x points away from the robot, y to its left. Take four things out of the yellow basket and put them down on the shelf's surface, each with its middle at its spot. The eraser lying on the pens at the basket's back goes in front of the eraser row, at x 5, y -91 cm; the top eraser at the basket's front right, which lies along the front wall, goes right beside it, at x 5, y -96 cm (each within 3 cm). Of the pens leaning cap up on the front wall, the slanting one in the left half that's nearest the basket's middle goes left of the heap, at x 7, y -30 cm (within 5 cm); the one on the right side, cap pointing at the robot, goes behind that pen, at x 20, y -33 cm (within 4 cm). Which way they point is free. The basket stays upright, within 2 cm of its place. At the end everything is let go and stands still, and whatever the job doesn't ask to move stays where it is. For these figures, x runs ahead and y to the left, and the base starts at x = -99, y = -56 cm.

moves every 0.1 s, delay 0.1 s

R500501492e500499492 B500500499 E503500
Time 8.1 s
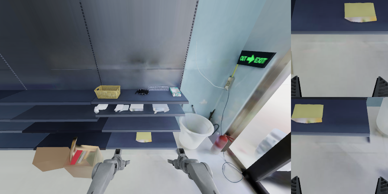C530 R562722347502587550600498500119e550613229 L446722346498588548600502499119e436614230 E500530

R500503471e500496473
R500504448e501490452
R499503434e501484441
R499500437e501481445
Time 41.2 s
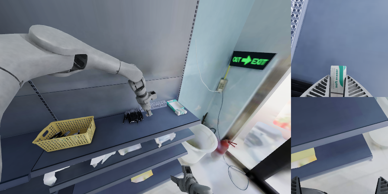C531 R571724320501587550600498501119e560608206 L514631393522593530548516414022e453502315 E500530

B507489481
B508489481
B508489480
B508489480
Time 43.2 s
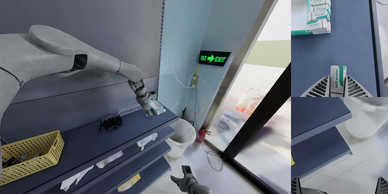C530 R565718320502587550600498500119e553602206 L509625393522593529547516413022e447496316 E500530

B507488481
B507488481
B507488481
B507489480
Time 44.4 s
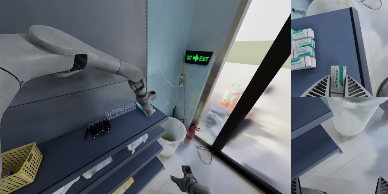C530 R568719320501587550600498500119e557604206 L511627393522593530547516413022e450497315 E500530

hold
hold
L500504504e504504502
L503515513e511515507
L505529522500499500500e519528511
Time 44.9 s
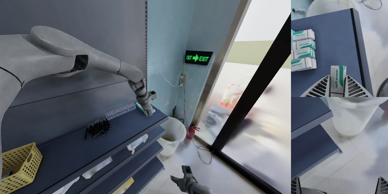C530 R564717319502587550600498500119e552601205 L508625394522593530547516413022e447497316 E500530

L507540524e525538512
L508544521e526541510
L507540515e523537507
L505528507e516525504
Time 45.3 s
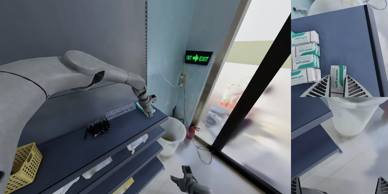C530 R564717319502587550600498500119e552601205 L510639404522593530548517414022e455509320 E500530

L502513501e507511501
L500503499
hold
hold
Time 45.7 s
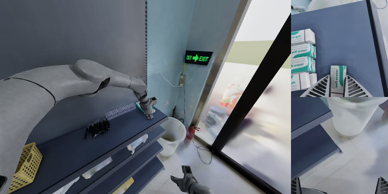C530 R564717319502587550600498500119e552601205 L511644405522593530548516414022e459515321 E500530

hold
L499500500500501501514
L499500500500501501511
L500500501500500500506
hold
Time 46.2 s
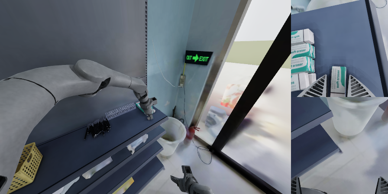C530 R564717319502587550600498500119e552601205 L511644405522593530547516413031e459515321 E500530

hold
hold
L499495499
L499490498
L498486498
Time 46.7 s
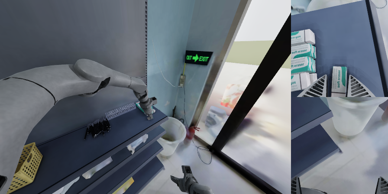C530 R564717319502587550600498500119e552601205 L511643405522593530547516413031e458514321 E500530

L497485498
L497485499500499500487
L497486499500499500487
L498491499500500501494
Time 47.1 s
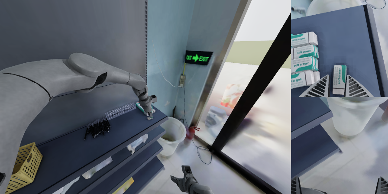C530 R564717319502587550600498500119e552601205 L511638404522593529547516413021e457510320 E500530

L499496500
hold
hold
hold
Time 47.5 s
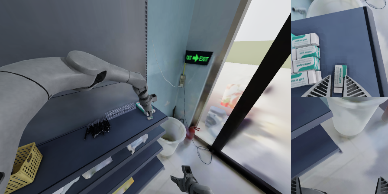C530 R564717319502587550600498500119e552601205 L511637404522593529547516413018e456508320 E500530

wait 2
L498498500501501500500e496498500
L494493500502505501500e493493499
L487487502503510503500e490487497
L483481499503514505500e487481495
L478477494502518506500e483476493
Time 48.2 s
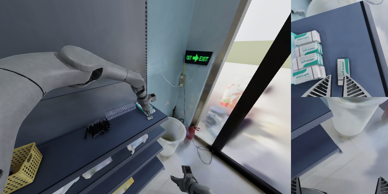C530 R564717319502587550600498500119e552601205 L506634403521593529537520409018e453504319 E500530

L471475486501521508500e479472490
L464474479500523510500e477469487
L458475470498525512500e476468484
L452476463496525514500e475468481
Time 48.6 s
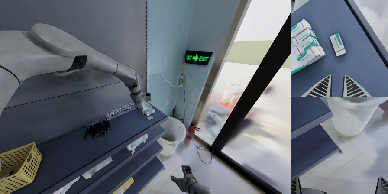C530 R564717319502587550600498500119e552601205 L492626396515596523504523403018e445494315 E500530

L447477458494523515500e475470480
L444479455493522515500e475472478
L444480456493520514500e477475478
L449481460494517513500e479479479
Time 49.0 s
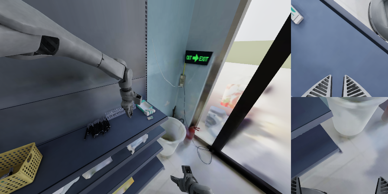C530 R564717319502587550600498500119e552601205 L467618378498599512467510406018e436483307 E500530

L458483467495514512500e483483482
L468487475496510509500e488488486
L482492484497506505500e492493491
L495496493499503501500e496497496
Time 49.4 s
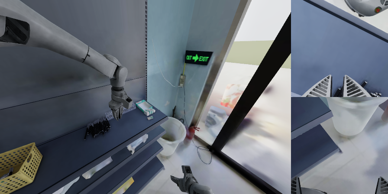C530 R564717319502587550600498500119e552601205 L450612366483598507451497413018e430477301 E500530

L500500498
L501501499
L502501500
L502500500
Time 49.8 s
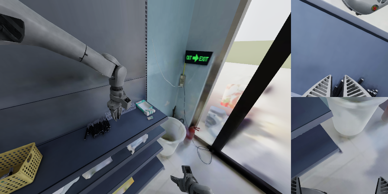C530 R564717319502587550600498500119e552601205 L449612365482598506450497414018e429476300 E500530

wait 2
B498503504
B495507509
B493511513
B491515514
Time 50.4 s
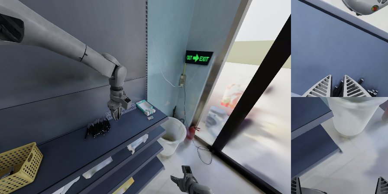C530 R568719320501587550600498501119e557604206 L453614364483598506450497413018e433479299 E500530

B490518515
B490519515
B490520515
B491520515
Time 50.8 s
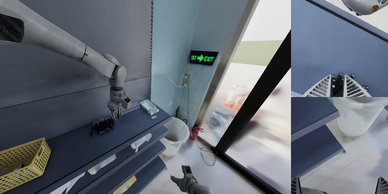C530 R567719320501587550600498501119e557603206 L452614364483598506451497413018e433478298 E500530

B491520515
B491520515
B491520515
B491520515
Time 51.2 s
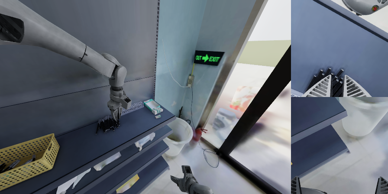C530 R560721319502587550600498500119e549605205 L446615364483598506450497414018e426480299 E500530

B491520516
B491520516
B491520516
B491520515
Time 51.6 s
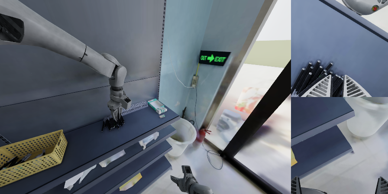C530 R562719319501587550600498501119e551603205 L447613364483598506450497413018e427478298 E500530

B491520515
B491520515
B491520515
B491520515
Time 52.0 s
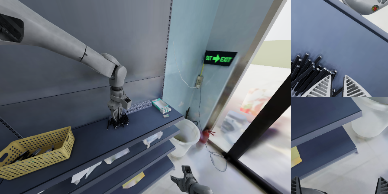C529 R564716322500587550600498503119e556600208 L449610365483598506452497412018e431475299 E500530

B491520515
B491520515
B491520515
B491520515
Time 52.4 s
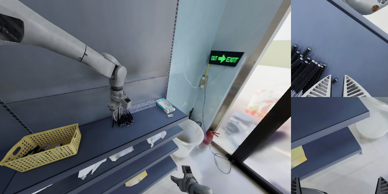C530 R564718319501587550600498501119e554602205 L449613364483598506450497413018e430477299 E500530

B491520515
B491520515
B491520516
B491520516
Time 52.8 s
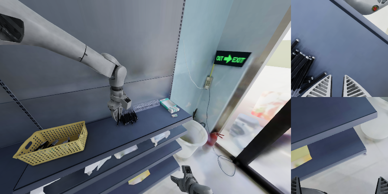C530 R560714321502587550600498499119e549599207 L446609367483598506449497414018e426473302 E500530

B491520515
B491520515
B490520515
B490520515
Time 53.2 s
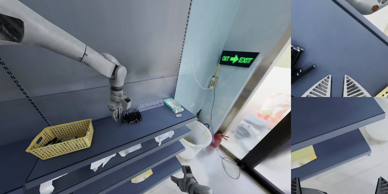C530 R565714316502587550600498500119e553598202 L451609362483598506449497414018e431473297 E500530

B490520515
B490519515
B489519515
B489519515
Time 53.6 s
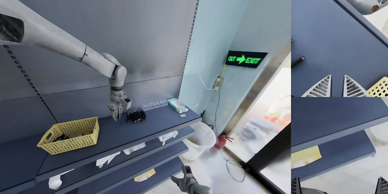C531 R558718312502587550600498499119e546602198 L444613358483598506449497414018e424477293 E500530

B489519516
B489519516
B489519515
B491515511
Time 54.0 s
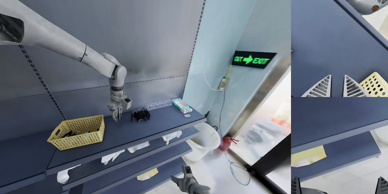C530 R563716318502587550600498500119e552601204 L449611363483598506449497414018e429476299 E500530

B493510506
B495506503
hold
hold
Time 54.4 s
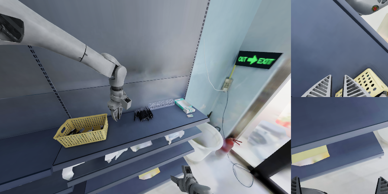C531 R565721317502587550600498500119e554606203 L451616363483598506449497414018e431480298 E500530

hold
hold
L499499503e499501500
L497496512502503499500e494501499
L493492524505505497500e487502496
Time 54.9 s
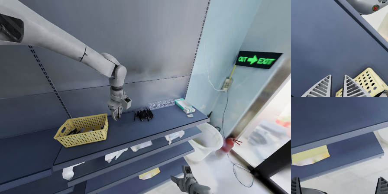C531 R565721317502587550600498499119e554606203 L451615365483598508448498415018e430480298 E500530

L488487533507507495500e480503493
L482481540509509495500e475504491
L474479541509511496500e471506489
L464479537509512497500e468508486
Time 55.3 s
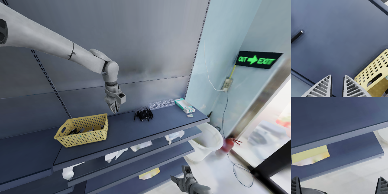C531 R565721317502587550600498499119e554606203 L445610379490598520438509422018e422482295 E500530

L454481530508512499500e466510484
L445485521507512500500e465512482
L437492509505512501500e465515480
L432499496502511503500e466517479
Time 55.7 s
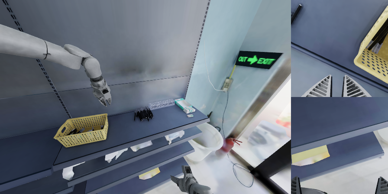C531 R565721317502587550600498499119e554606203 L425603390494595532424517437018e409486289 E500530

L430506484499509504500e468519478
L429515472497507504500e471520478
L432521462495506504500e474519479
L440522458493505503500e479518481
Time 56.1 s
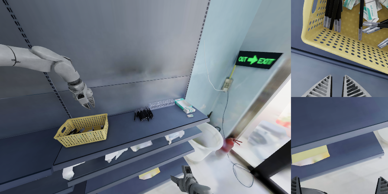C531 R565721317502587550600498499119e554606203 L396607382492595531415509448018e397494281 E500530

L450522457493504502500e483517484
L459521459493503502500e486515486
L471516468494502501500e490512489
L483510481497500500500e494507494
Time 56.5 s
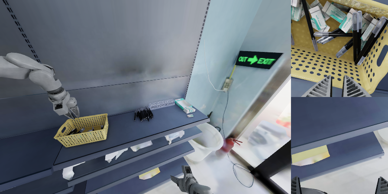C531 R565721317502587550600498499119e554606203 L376616366489597522412500453018e390500275 E500530

L493506491e498503497
hold
hold
hold
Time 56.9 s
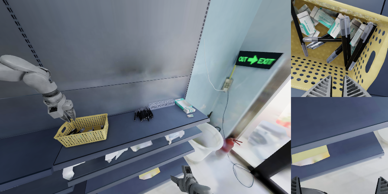C531 R565721317502587550600498499119e554606203 L373618362489597520412500453018e389501274 E500530

hold
L499501499499500501500e503498504
L497503497495500504500e509494513
L496505495492500509500e517491526
L493512490488501513500e526490537
L496513490485502516500e536492547
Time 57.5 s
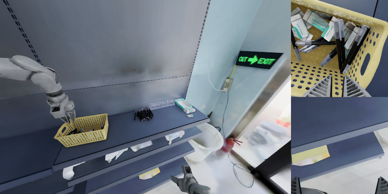C531 R565721317502587550600498500119e554606203 L372620360481598512412489454018e394499281 E500530

L498515489483502519500e545499553
L504518489482503520500e551507555
L510520489483505520500e556515552
L515522488484506519500e557521546
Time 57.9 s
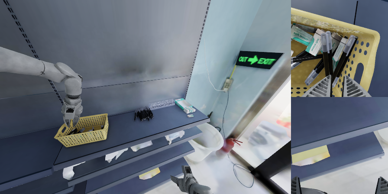C531 R565721317502587550600498499119e554606203 L372626355458590491417458462018e411499300 E500530

L520520488486505517500e555526538
L520518489488505514500e549527530
L517514491491505511500e538523520
L511509495494503507500e524516511
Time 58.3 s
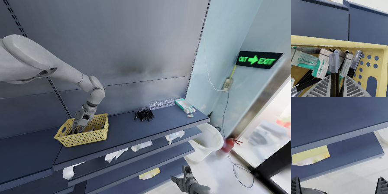C531 R565721317502587550600498499119e554606203 L380633350439577479427436478018e430507313 E500530

L505504498498501503500e510508505
L501502499
hold
hold
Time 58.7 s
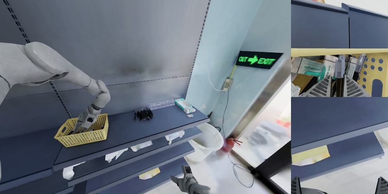C531 R565721317502587550600498499119e554606203 L382635349436573478429432481018e435510316 E500530

hold
L498501500
L496503500
L496504499
L497503499
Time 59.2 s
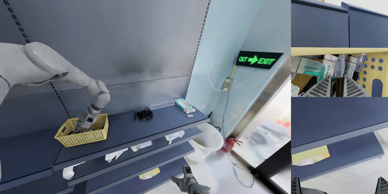C531 R565721317502587550600498499119e554606203 L381635349435573478429432481018e435511316 E500530

L497503499
L496504499
L496504499
L497503499
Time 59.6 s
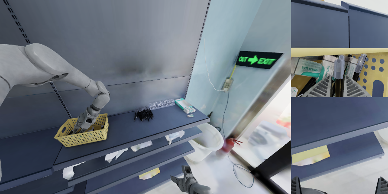C531 R565721317502587550600498499119e554606203 L380636349435573478429432481018e435511316 E500530

L497503499
L497503499
L497503499
L497503499
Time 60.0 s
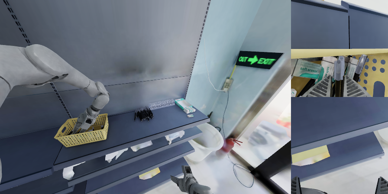C531 R565721317502587550600498499119e554606203 L379637349435573478429432481018e435512316 E500530

L498503499
L498503499
L497503499
L497503498
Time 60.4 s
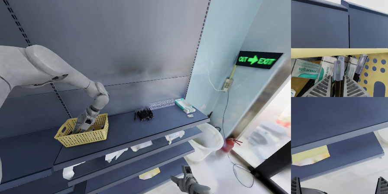C531 R565721317502587550600498499119e554606203 L378637349435573478429432481018e434512316 E500530

L498503498
L498503498
L498504498e494504499
L498504498e493504499
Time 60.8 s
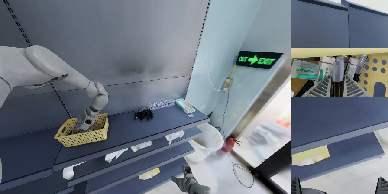C531 R565721317502587550600498499119e554606203 L378638349435573478429432481018e434512316 E500530

L497503497
L498502497
L499502498
L499502498499500500495
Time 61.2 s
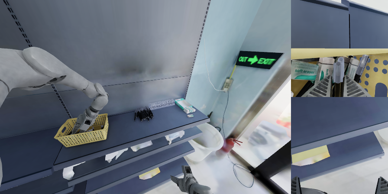C531 R565721317502587550600498499119e554606203 L377639349435573478429432481018e432513316 E500530

L499501498499500500495
L500500499499500500494
L500500500500500500495
L500500500500500500495
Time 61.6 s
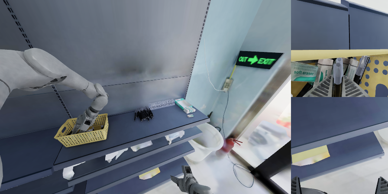C531 R565721317502587550600498499119e554606203 L377639348435573478429432481012e432514316 E500530

L500500500500500500495
L500500500500500500507
hold
hold
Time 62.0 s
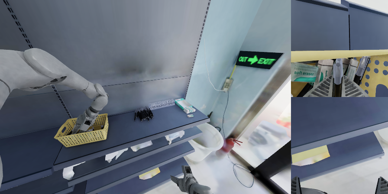C531 R565721317502587550600498499119e554606203 L377639348435573478429432481011e432514316 E500530

hold
hold
hold
L501498499499500499500
L502496497498500499500
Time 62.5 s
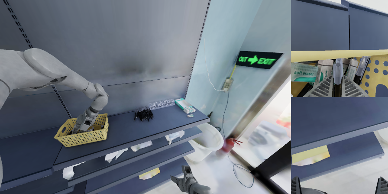C531 R565721317502587550600498499119e554606203 L377639348435573478429432482011e432514316 E500530

L502494496498500498500
L502494497498500498500
L503494498499498495500
L504493500501496493500
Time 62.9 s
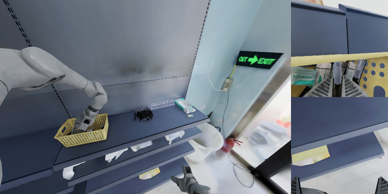C531 R565721317502587550600498499119e554606203 L378637346438574475427433483011e431512315 E500530

L504492502503494491500
L505492503504492490500
L504491503506491490500
L504490503507490489500
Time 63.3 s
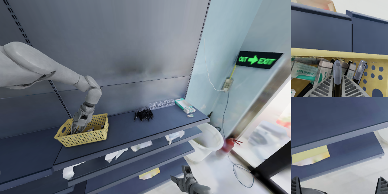C531 R565721317502587550600498499119e554606203 L380635347449582473422443474012e426509313 E500530

L505489502508489489500
L504489502509489489500
L504488503510490490500e469484475
L504487503509490491500e470486474
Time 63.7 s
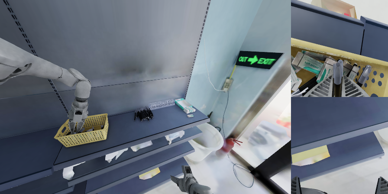C531 R565721317502587550600498499119e554606203 L382631347466591477419459457012e417503306 E500530

L501485501506494495500
L501485501504498499500
L502484501503500501500
L501483501503500502500
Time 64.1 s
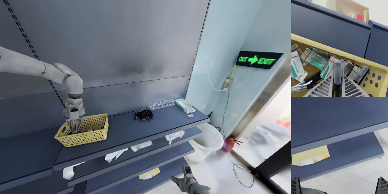C531 R565721317502587550600498499119e554606203 L383625347473595482420468449012e410498299 E500530

L500483502503499502500
L500484502503499502500
L501487501
L502487500504501503500
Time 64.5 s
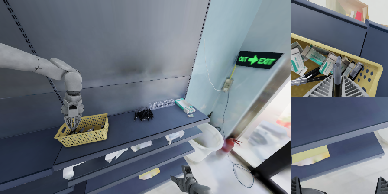C531 R565721317502587550600498499119e554606203 L383619347471594485421467448012e408493294 E500530

L502486499506502505500e488485476
L503484500508502505500e487485473
L503488500506501503500
L503489502505501503500
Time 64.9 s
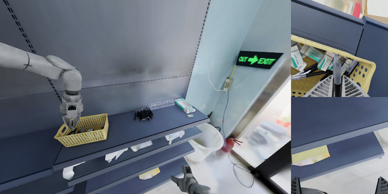C531 R565721317502587550600498499119e554606203 L384615346465593492422466447012e405488287 E500530

L501490501504501504500
L501493500503501502500
L500497501
hold
